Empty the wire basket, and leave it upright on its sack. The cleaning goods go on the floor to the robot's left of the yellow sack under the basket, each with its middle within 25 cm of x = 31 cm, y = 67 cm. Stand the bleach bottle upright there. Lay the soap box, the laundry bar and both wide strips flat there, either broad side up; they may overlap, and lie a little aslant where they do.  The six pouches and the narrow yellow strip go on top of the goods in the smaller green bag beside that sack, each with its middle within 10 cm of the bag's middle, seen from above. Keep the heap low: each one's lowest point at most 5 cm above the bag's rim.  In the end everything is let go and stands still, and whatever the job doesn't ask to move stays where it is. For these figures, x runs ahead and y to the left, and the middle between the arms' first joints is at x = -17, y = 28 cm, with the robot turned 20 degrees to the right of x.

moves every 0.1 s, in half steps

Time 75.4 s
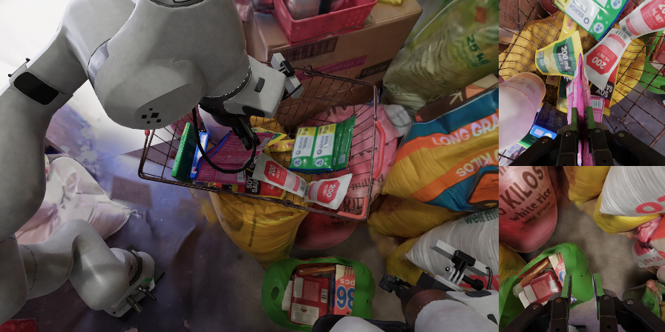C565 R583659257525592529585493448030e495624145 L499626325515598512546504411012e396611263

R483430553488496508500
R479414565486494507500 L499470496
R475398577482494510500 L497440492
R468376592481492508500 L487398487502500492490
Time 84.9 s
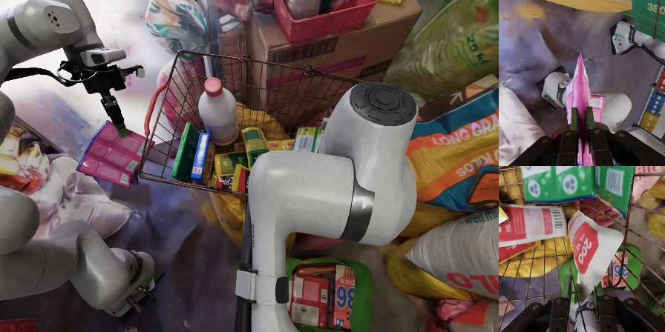C565 R541647299505600503597496477029e516611185 L415666349525574438547434441012e386611278

R477492506507490510500 L490578471479500483490
R483494504503490505500 L490582468480500482490
R486494505502492503500 L491592465478500479490
R486494505502492503500 L492574467482500481490
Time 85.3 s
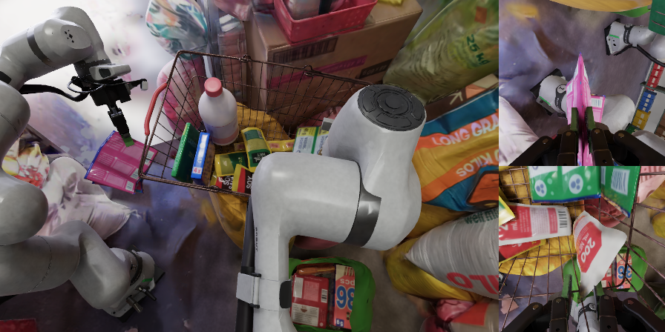C565 R540647299502600505598499478029e516611184 L415678348529567432544428447012e388612282

R486494505502492503470 L491576465479500480490
R489494505501494502470 L491578462481498479490
R492494503500496500470 L492588460480498477490
R495496503500498500486 L492572464482498481490
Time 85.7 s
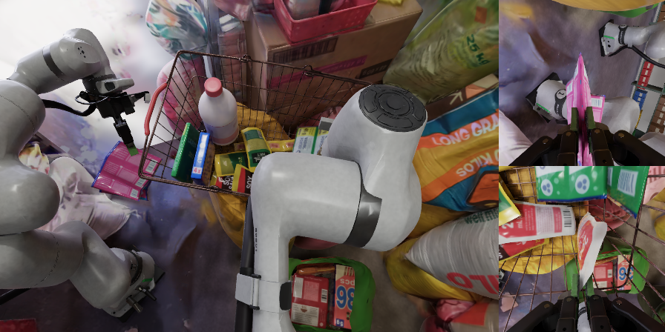C565 R539646300501600505598500481011e516611184 L414689347534561428540422453012e391612286

R497496502500498500488 L493574461481498479490
R497496502500498500489 L495576460481496476490
R497496502500500500489 L495586457479496473490
R497496502 L493570458483496478490
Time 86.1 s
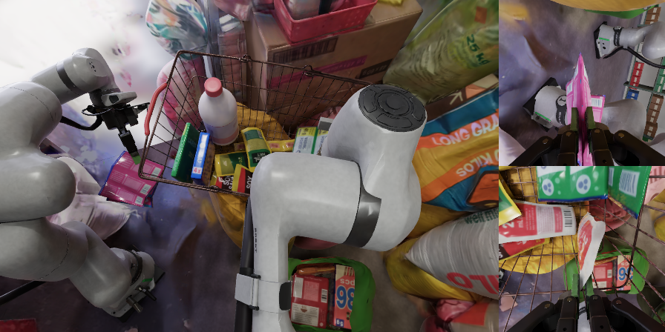C565 R539646300501600505598500482011e516611184 L414701345539553425536416459012e396613292

R497496502 L493572458481496476490
L496574459482494474490
L496582459483492471490
L495566460485494474490
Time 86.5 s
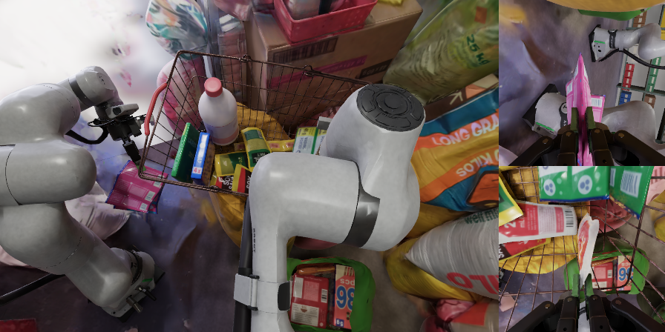C565 R538646300501600506598500482010e516611184 L413712343544546423529411464012e401617301

R506480498 L497570463485494474490
R512464497 L499574467484494472490
R515450494 L503578469484492470490
R518454498 L500566468485494474490
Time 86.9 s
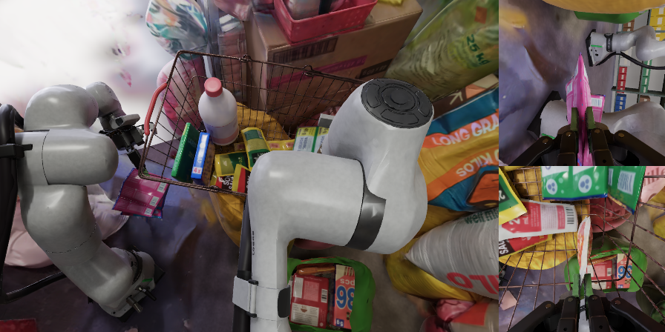C565 R538641299501600506598500482009e516611184 L413724342550538422522408469012e407622311

R521454498501502502491 L501556477486494476490
R522458500 L504542485489494476490
R521460498502502503491 L505530494491494477490
R519462499 L505520497493494478490
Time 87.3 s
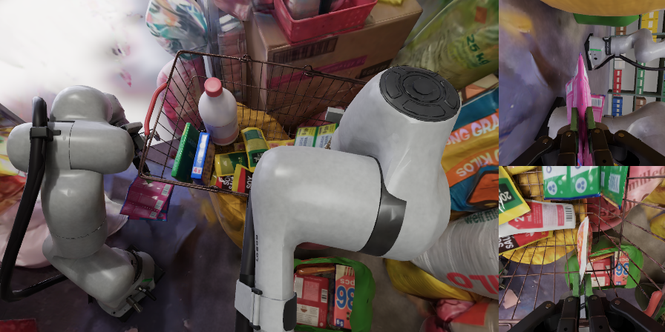C565 R539635297501600508598501481008e517611185 L413734342554533422517405472012e410629320

R517468500 L503512493493496478490
R516474502501500504492 L502504492494496480490
R514480503 L502498489492496481490
R515482504 L504494488492496481490
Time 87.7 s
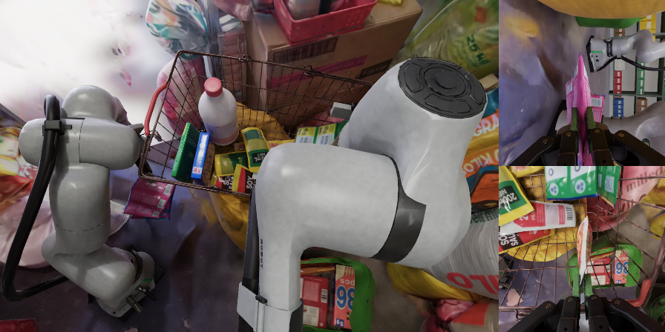C565 R539631297500600510598502481008e517611185 L414739344555531423515405472012e411633325

R517482503 L503492486492496481490
R515482504 L504492485491496480490
R515486504 L503488483490496482490
R515492504 L502482482490496482490
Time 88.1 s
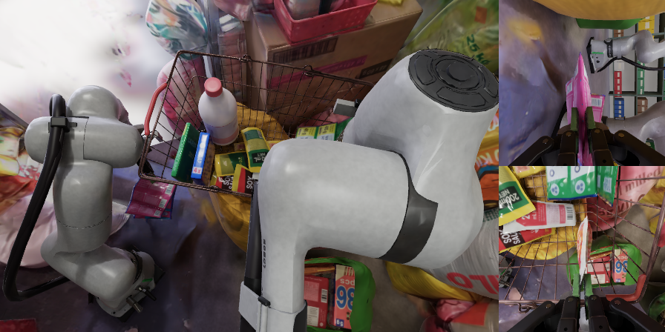C565 R540628296500600510598502481008e518612186 L414741345556530423513405472012e411635327

R515498504 L503478479492496484490
R515500504 L501474477492496484490
R515502504 L501472477493496486490
R514500503 L501472477493496486490
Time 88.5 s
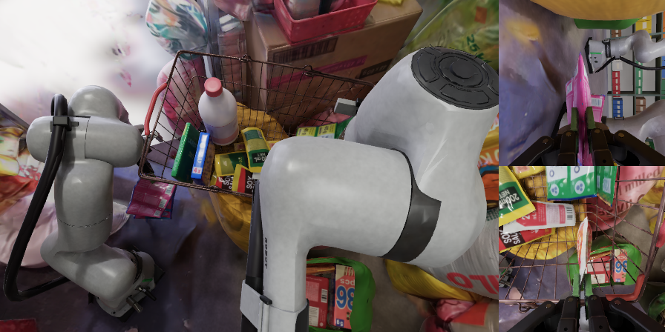C565 R540628297499600509598502481008e518612187 L414740345557527422511404474012e411636328

R512500504 L501476480492496488490
R508500504 L502484484494496492490
R504500502 L501492487
L503496491
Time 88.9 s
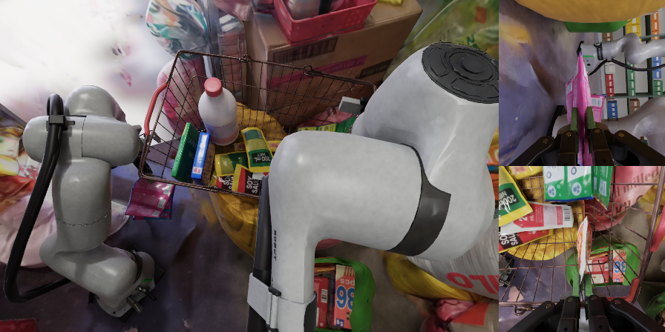C565 R542628297499600509598503481008e519612188 L414738344559523423507403477012e409636328

L504498492
L504498492
L504498495
L502498496
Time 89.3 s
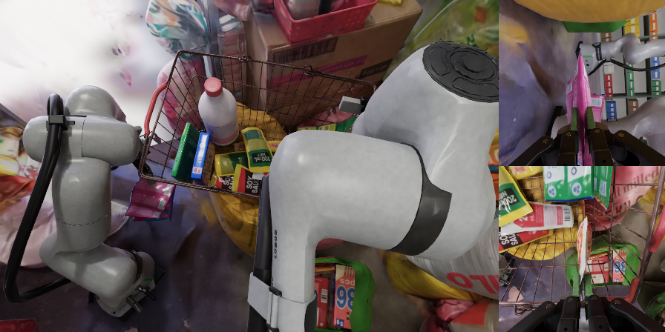C565 R542628297499600509598503481008e519612189 L414738343560522423506403478012e409636328

hold
hold
hold
hold
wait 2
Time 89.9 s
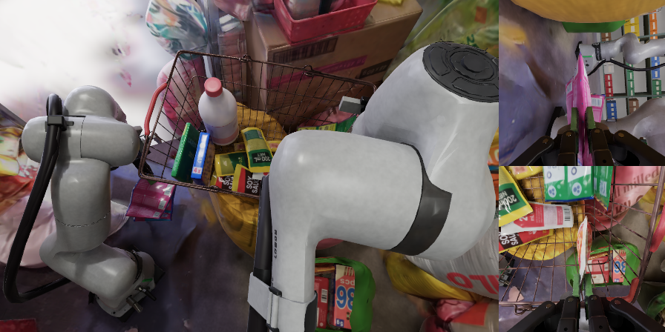C565 R542628297499600509598503481008e519612189 L414738343560522423506403477012e409636328

L498502501
L496504501
L496502501
hold
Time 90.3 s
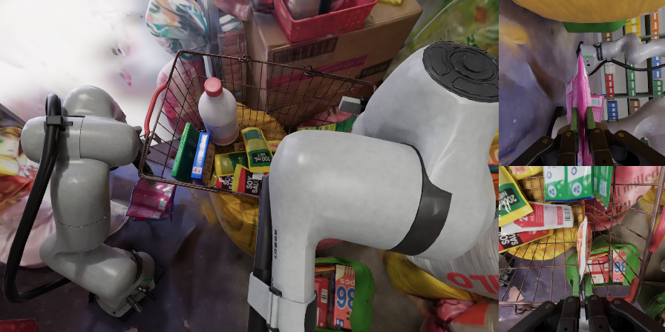C565 R542628297499600509598503481008e519612188 L414738343560523423506403476012e409635328

hold
hold
hold
hold
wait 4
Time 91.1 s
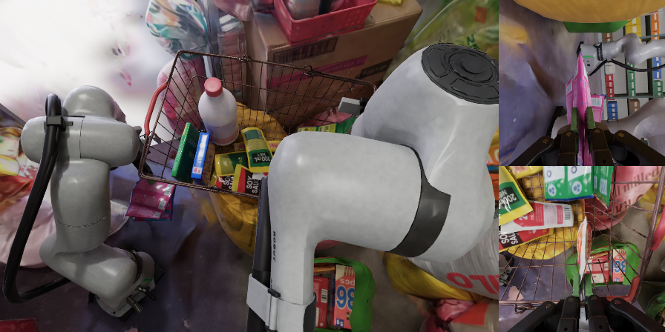C565 R541628297499600508598503481008e519612188 L414738343560523423507403477012e409635328

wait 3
R501480497 L505520521502500496490
R501460494 L510540544503498491490
R500440490 L516560566506496484490
R503444493 L515558565504494485490
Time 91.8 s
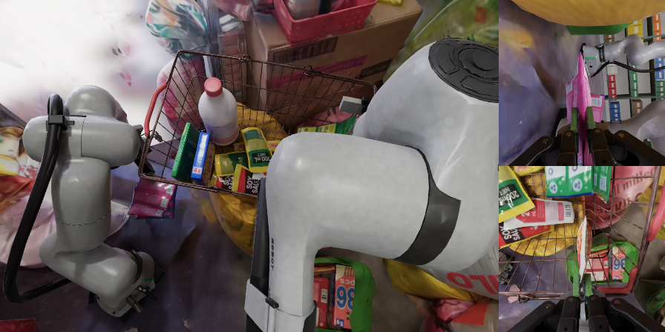C565 R541624295499600509598503481008e519612188 L416740346560524424506403475012e409637329

R507430495504500502492 L511576563503496483490
R511420498 L508586558503496483490
R513410498503500505492 L511594558503496483490
R516426506 L508580548503496486490
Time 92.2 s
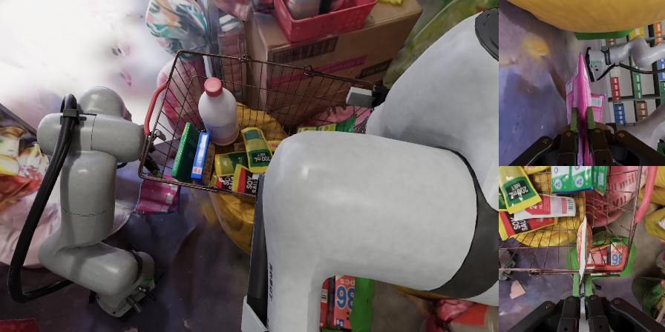C565 R540613290499599511598503482008e520612190 L417749352562523425503404473012e409645336

R523426506510500508492 L506574537501496487490
R527424501517500510492 L505568528502498489490
R529420493521500513492 L505566525502496489490
R534430479530498516492 L507562522502496489490
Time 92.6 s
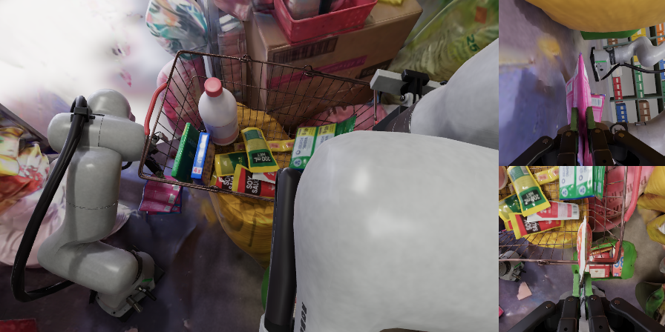C565 R541602289494598520598509483008e522612192 L416757354562523425502404473012e409651340

R537442472538496517492 L506560520502496489490
R543466464547496519492 L507548517502496489490
R545484452550498519492 L507538517502496489490
R544504434549500522492 L507528517502496489530
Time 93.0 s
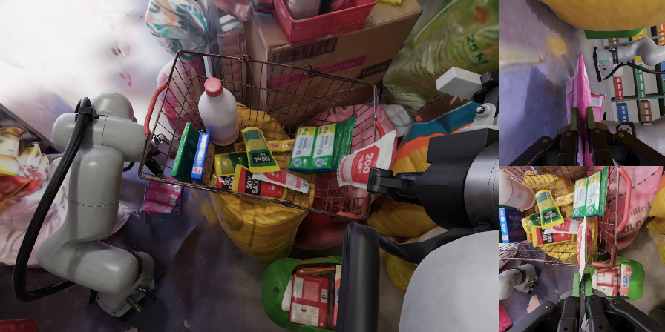C565 R547593285484589542597522491008e519612180 L416761354562522425502404473012e408654342

R544518422549502525492 L508522516502496489530
R542522416540506523492 L508520516502496489530
R542524413533508524492 L508520516502496489519
R539518415525510522492 L506520513500498490506
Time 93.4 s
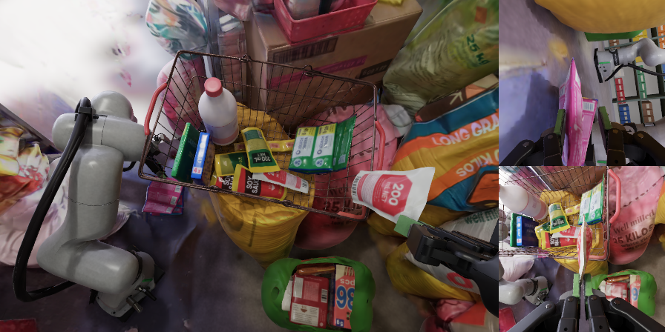C565 R554594271475577558594535494008e511614161 L417762356563522426500404472042e408656342

R528512445518508516492 L503516508500498493500
R529514451512508514492 L502510503
R532516451506510513492
R540520441503512515492
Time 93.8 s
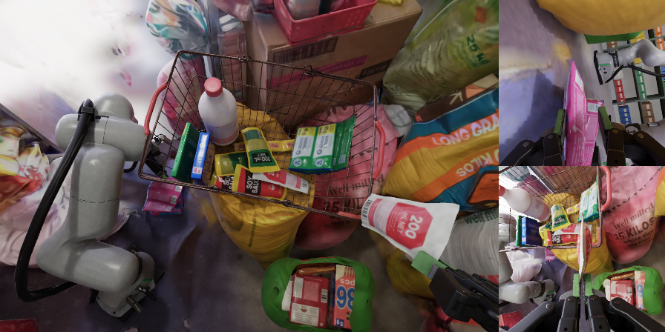C565 R559596261472572564590542492008e507617153 L417765356565520426498404472042e407659344

R534516450503510512492 L501494497
R532528447501510512492 L495504503507500507500
R531538445499510513492 L490514510515500514500
R533552441495512513492 L486524515522500521500
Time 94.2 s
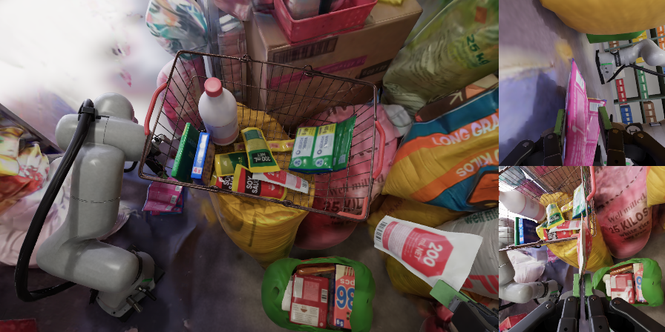C565 R564600252472570565587548487008e505619149 L417766357564522427500405470042e407659344

R528544452495510511492 L487520513522500521500
R528556456496510508492 L486512512525500522500
R528566459495510506492 L487508509526500524500
R530578458492512506492 L484510508530498526500
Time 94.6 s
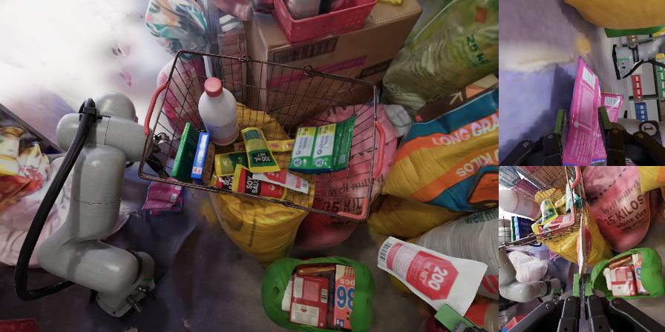C565 R568608245470569565583553482008e502621146 L414770361561535429507408461042e409657343

R527568465493510505492 L487504502525498522500
R526570468495510503492 L486498500525498522500
R529574471494510502492 L483496500526498524500
R532584469494512502492 L479498502528496527500
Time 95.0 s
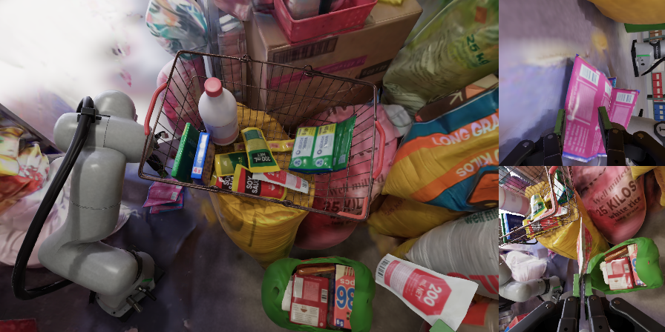C565 R571619240469570565580556478008e499623144 L412772365557548433515414451042e411652339

R526570475494510502492 L482494498523498523500
R525574476494510502492 L483464500517498518500
R523576477494510502492 L479438502512498514500
R525584476495510503492 L473420506511498512500
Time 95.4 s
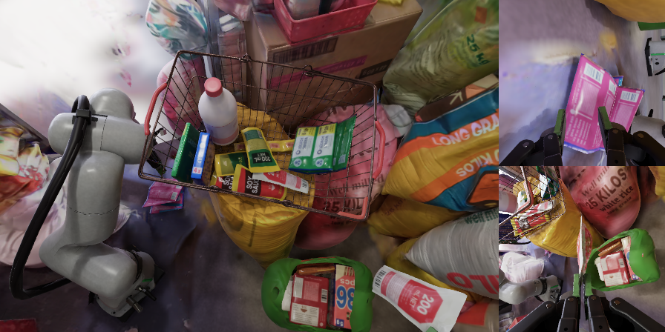C565 R574631237469570564577558474008e497625142 L411769368555556438520419444042e412646336

R521570478496508501492 L472428502509498513500
R519574478497508502492 L482418484503498512500
R517576479497508502492 L492410467501498512500
R516584477495508503492 L497402456500500510500
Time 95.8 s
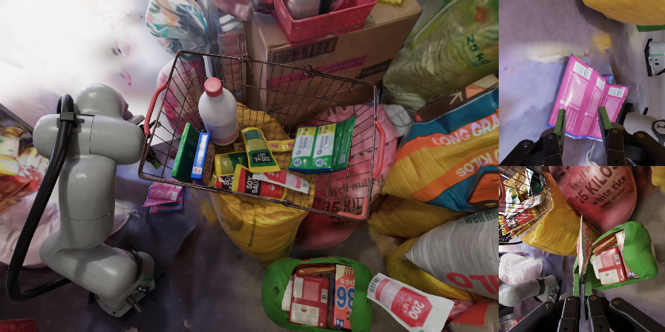C565 R576643234468570564574560471008e495626141 L408759370554559440522422442042e411639331

R513570479495508503492 L500416457498500508500
R509572482496506505492 L504418442500500510500
R505574482496506505492 L505424426498500511500
R505584482496504508492 L509424414497498514500
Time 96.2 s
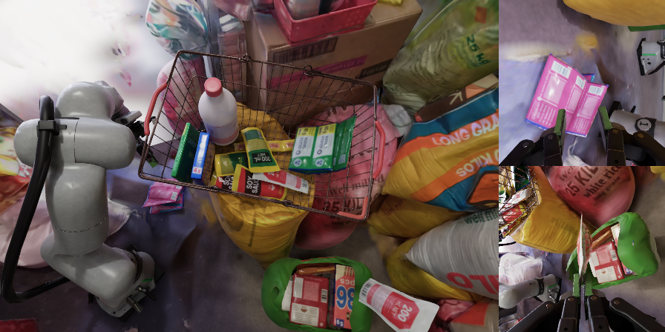C565 R576655233465569563570564469008e493627140 L409748365552560439524421443042e409631323

R503568483496504505492 L509436421499498513500
R495570486496502508492 L511438417501498512526
R489570488495502511492 L511442413502498513526
R483578490497500514492 L511442406503498515525
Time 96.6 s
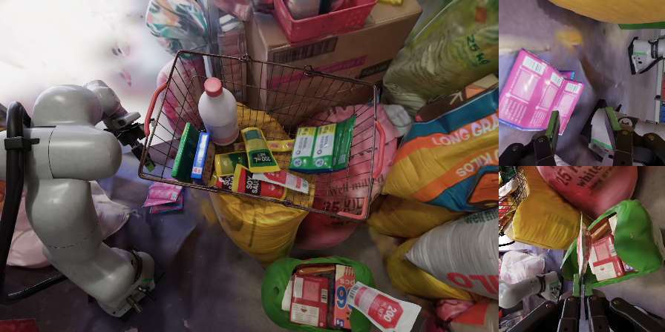C565 R574667232460567562566569469008e493627140 L411739356550560438527421445063e406623312

R489564491497500509492 L510454418505498514512
R479564495497498514492 L513452416506498513500
R470562499497496517492 L514450413506498513500
R463566503497494521492 L515446408506498513500
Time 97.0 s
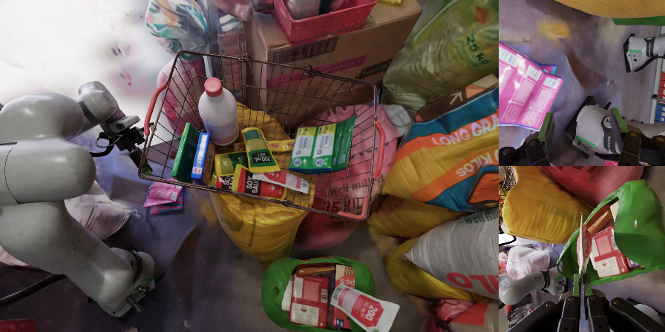C565 R569678232452563561560574469008e493628139 L413731347547562437531421446068e399616298

R471552503500494517492 L513456423508496512500
R466550511502492521492 L514452425510496510500
R462548516502492525492 L515450422511496509500
R454552522503490529492 L517446418512498511500
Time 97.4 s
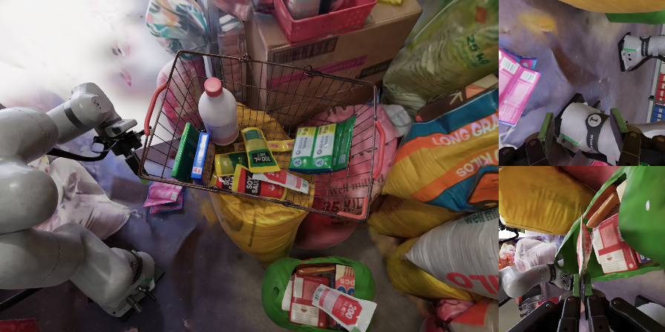C565 R561688232444558559553580472008e494628139 L414723338546563437534422447068e389612283

R464540522502492525492 L518456430512498511500
R469544521501492523492 L517448433514498510500
R470548520502492521492 L514440435517498510500
R469556521502492521492 L510432433517498510500
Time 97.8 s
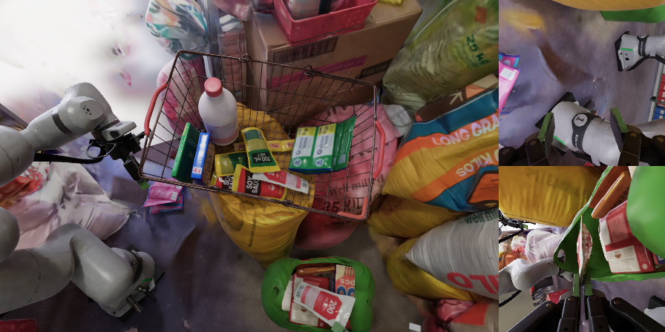C565 R553696234435550557545586476008e498626139 L417714330544566439537425445068e379612268

R479544519501494516492 L507446442514498510500
R490540514501496512492 L504440449516498509500
R501534512500498510492 L503436454518498509500
R504534509500500507492 L502426457521498510500
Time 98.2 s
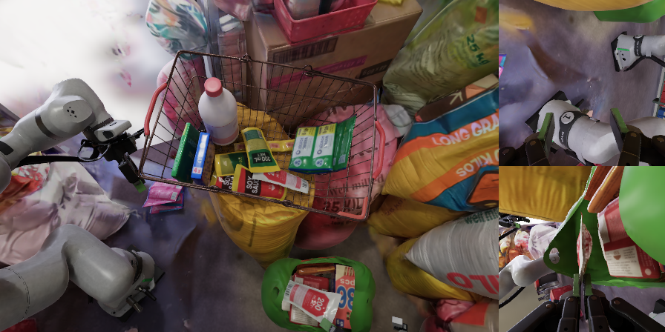C565 R549704236431546555541588478008e502624141 L419703325543569442538428442068e373616254

R508524509 L500442464518498509500
R510520508 L496438473521498510500
R512516507 L493432483523498509500
R513516508 L493420490526498509500
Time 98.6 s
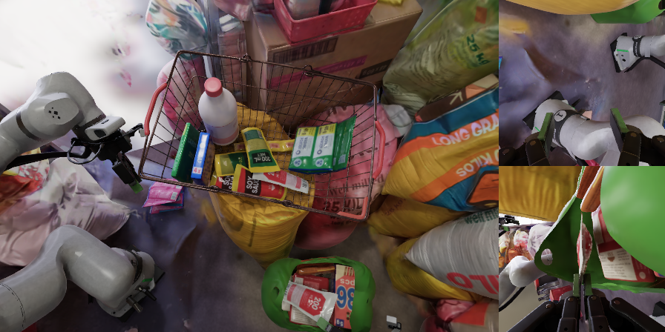C565 R548709236430545556540589478008e504622142 L421692322543573447538433437068e369620244

R513510508 L491434494523496509500
R514504507 L493430500524496508500
R514498507e521484524 L493426505523496506500
R516496506e520484525 L495416506526496506500
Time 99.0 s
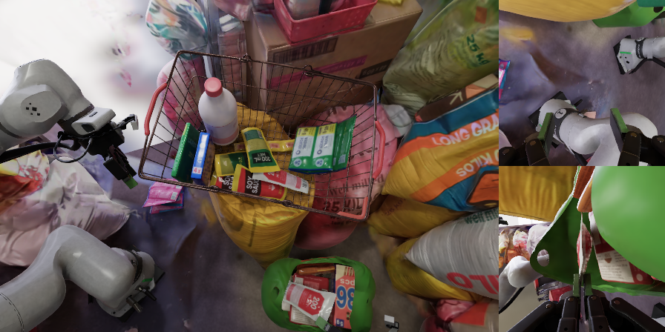C565 R547710236430545556540589478008e505622143 L421681323543578455539439431068e367623238

R516494506 L495430506522496504500
R515496504498500501524 L498426508524494503500
R517496503498500501524 L501422509524494503500
R516496502498498501524 L503412512526494502500
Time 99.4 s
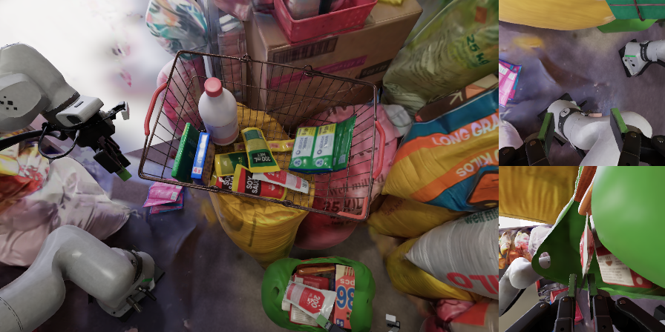C565 R549710237431544557539589478024e506621144 L421670325543583463539446425068e366624235

R511498498497498499515 L505428507523494501500
R510494490 L507422507524492500500
R513490484 L509418506526492499500
R517486479 L512412507528492498500
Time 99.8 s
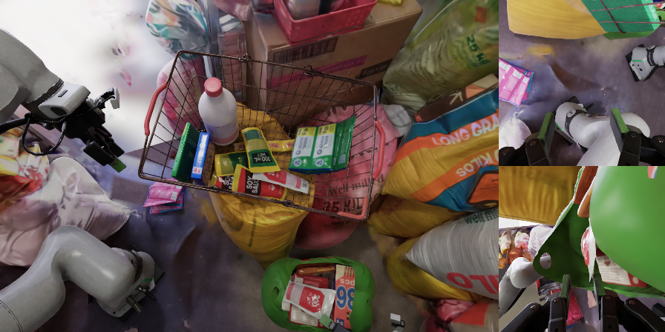C565 R551709237430545556539589478032e508620147 L421658327543586473540455420068e366626233

R515488480 L512424504523492499500
R515490475 L514430500522492497500
R512494475 L516440499519492496500
R509494474 L517446496517492496500
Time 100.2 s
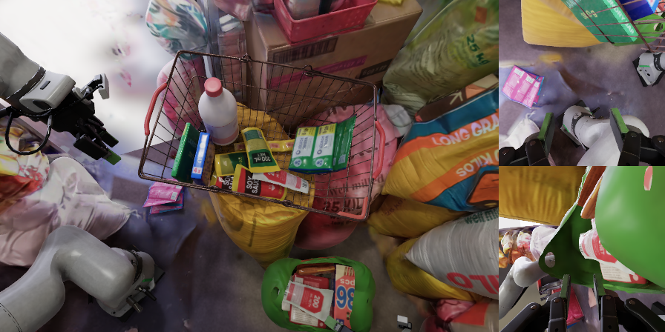C565 R553706236430544556539589478032e508619147 L422649328543588483542463417068e366627232

R509498474 L517452496517492496500
R506500474e495500503 L517460496514492495500
R505504475 L516466499514492495500
R503506476 L516470499511492495500
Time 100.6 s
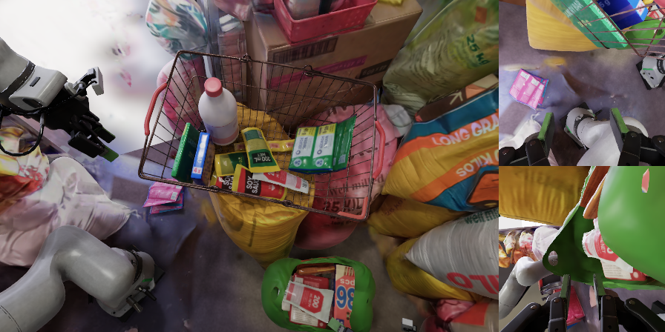C565 R555704235430543557538590479032e508619148 L423644327544589487542467416068e366627231

R503508476 L514472500511492495500
R501506477 L516472502511492495500
R501506477 L516472502511492495500
R500508478 L516478502511492495500
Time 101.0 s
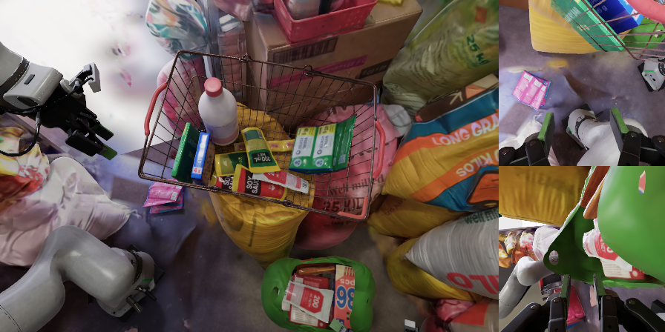C565 R556704235430543557538590479032e509619148 L423641327544589490543469415068e366627230

R498510479 L514484500508494494500
R498510479 L513488501508494494500
R495510479 L513490501507494495500
R498508482 L513492501507494495500
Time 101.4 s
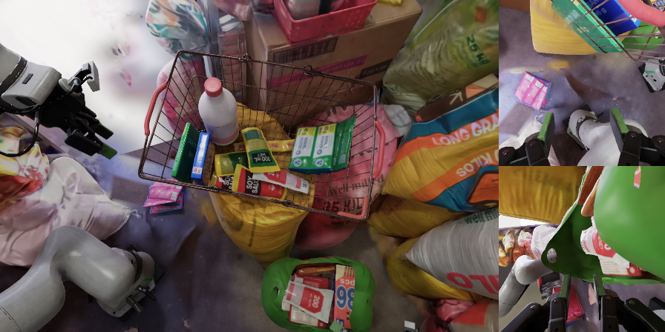C565 R556704233430544556539589478032e508619148 L424640328544589491543470415068e366628230

R498506489 L512492499505494494500
R498502494 L511494498504494495500
L507498495
L503504498
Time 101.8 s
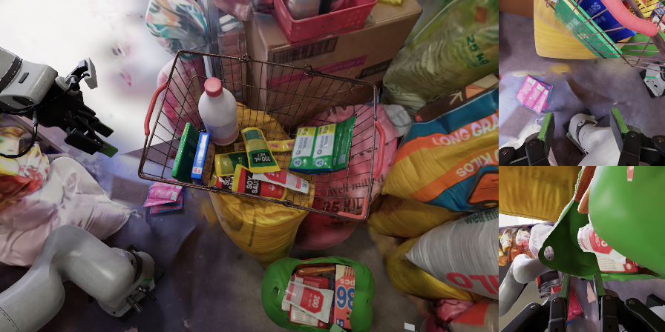C565 R556705232430545555539589477032e508619149 L425638328546589494545471415068e365629229

L502508499
L500510500
R497498502 L500508500
R497498502 L498504501
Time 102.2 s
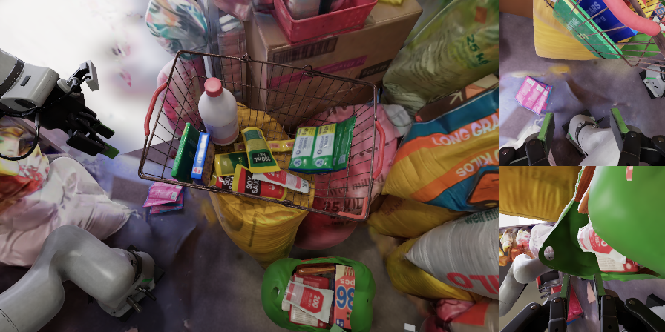C565 R556705232430545555539589477032e508619148 L425639327546589494545471416068e364629229

R497498502
R497498502
R497498502
R497498502
R497498502
R497498502
R504462495 L514454495516496499500
R514426488 L532410490531490496500
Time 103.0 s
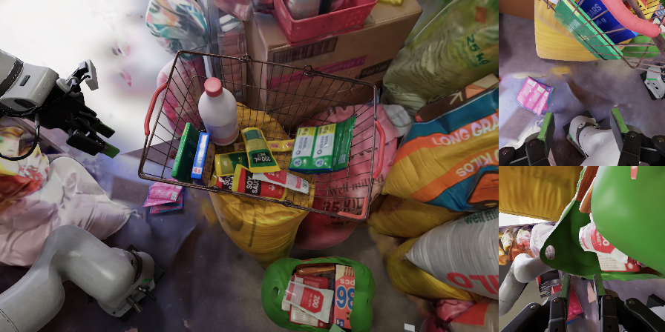C565 R555704232429544555539589478032e507619148 L426637328547588497546473415068e364630228

R517428489 L545390481538488496500
R518446490 L552388474539486497500
R513472494 L552400477536486500500
R509492496494502502500 L539432486524488500500
